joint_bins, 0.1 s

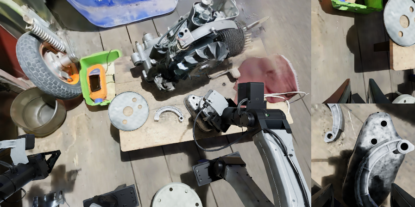R joints -18 61 46 -60 -19 -48, 214 -238 118, 34 24 -91, 56 -83 -1, 62. L joints 46 81 69 -79 34 48, 227 326 174, 40 -39 -83, -12 -92 38, 20. Camera 144 1 750, 26 -7 -96, -28 -96 0

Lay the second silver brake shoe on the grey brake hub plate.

128 128 123 133 128 128 162 128 128 128 128 128 128 53
